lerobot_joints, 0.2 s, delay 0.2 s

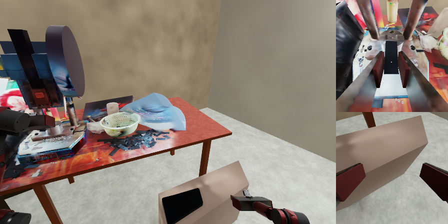R joints 111 -77 -86 -78 18 52 -9, 631 -416 -272, 74 1 -67, 1 -100 -1, 92. L joints -132 -74 98 -116 0 106 -22, 670 587 154, 77 25 -59, 31 -95 1, 22. Torso joints 309. Base. Camera 80 1 505, 91 0 -41, 0 -100 1
{"right_j1.pos": 111.2, "right_j2.pos": -76.9, "right_j3.pos": -86.1, "right_j4.pos": -77.7, "right_j5.pos": 18.0, "right_j6.pos": 52.4, "right_j7.pos": -9.0, "right_grip.pos": 100, "left_j1.pos": -132.4, "left_j2.pos": -74.2, "left_j3.pos": 98.3, "left_j4.pos": -115.8, "left_j5.pos": 0.2, "left_j6.pos": 105.8, "left_j7.pos": -22.3, "left_grip.pos": 24, "t1.pos": 309.1, "forward.pos": 0.0, "left.pos": 0.0, "turn_left.pos": 0.0}

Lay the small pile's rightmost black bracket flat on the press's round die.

{"right_j1.pos": 111.2, "right_j2.pos": -76.9, "right_j3.pos": -86.1, "right_j4.pos": -77.7, "right_j5.pos": 18.0, "right_j6.pos": 52.4, "right_j7.pos": -9.0, "right_grip.pos": 99, "left_j1.pos": -134.0, "left_j2.pos": -74.1, "left_j3.pos": 98.2, "left_j4.pos": -107.7, "left_j5.pos": -0.5, "left_j6.pos": 99.5, "left_j7.pos": -21.8, "left_grip.pos": 17, "t1.pos": 309.1, "forward.pos": 0.0, "left.pos": 0.0, "turn_left.pos": 0.0}
